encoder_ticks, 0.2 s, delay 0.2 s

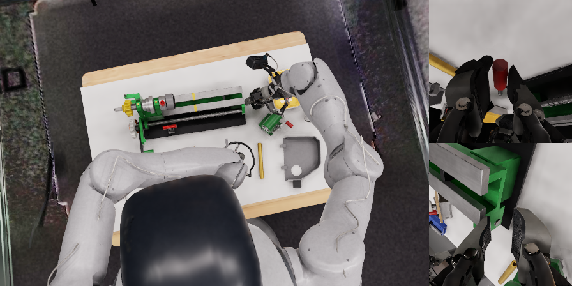R joints -39 -55 35 -45 4 -18 67, 454 -229 58, 1 64 -77, 14 -77 -63, 21. L joints 11 -104 34 -73 154 -45 25, 287 -135 57, 20 -16 -97, 63 77 1, 13. Camera 155 -49 1361, 14 -3 -99, -20 -98 0
1609,1425,2452,1538,2089,1844,2815,21,2176,862,2429,1212,3797,1533,2331,13

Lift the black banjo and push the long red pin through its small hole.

1599,1511,2469,1417,2105,1856,2829,25,2082,964,2445,998,3824,1534,2321,0
